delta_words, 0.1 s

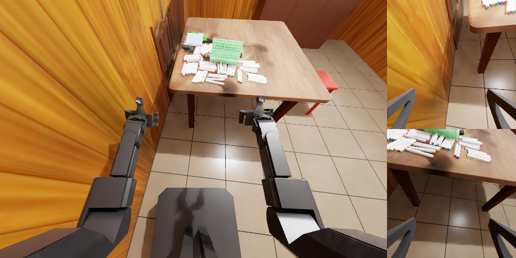R 302 503 391, 11 51 85, 99 -15 -4, 99. L -249 518 389, -10 54 83, 99 17 1, 99. Base. Camera 646, 0 87 50, 100 0 0

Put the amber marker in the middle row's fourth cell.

R close 1 L close 1 B509497500
